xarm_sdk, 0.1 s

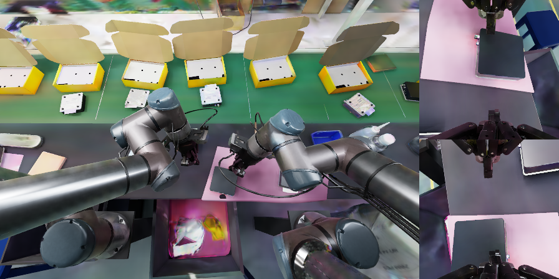R 231 -83 85, -16 36 -92, 93 -25 -26, 0. L 257 61 83, -32 -23 -92, -93 24 26, 0. Camera 72 5 750, 39 0 -92, 0 -100 0
right.set_servo_cartesian([231.5, -83.4, 84.9, -164.0, -17.0, 70.1])
right.set_gripper_position(4)
left.set_servo_cartesian([257.2, 61.2, 83.1, 164.1, -16.9, -99.9])
left.set_gripper_position(4)

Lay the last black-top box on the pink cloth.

right.set_servo_cartesian([250.5, -67.5, 85.9, -163.9, -17.0, 70.1])
right.set_gripper_position(0)
left.set_servo_cartesian([276.9, 77.1, 84.3, 164.1, -16.9, -100.0])
left.set_gripper_position(0)
